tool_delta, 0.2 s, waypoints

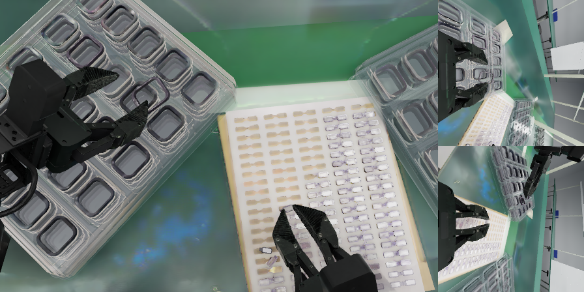R 99 776 107, -30 56 77, 92 -4 38, 13. L -123 751 276, 56 58 60, 73 1 -69, 55. Camera 863, 0 97 25, 100 0 0

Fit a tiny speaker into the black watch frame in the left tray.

R500500500500500500497 L501498500500500500502
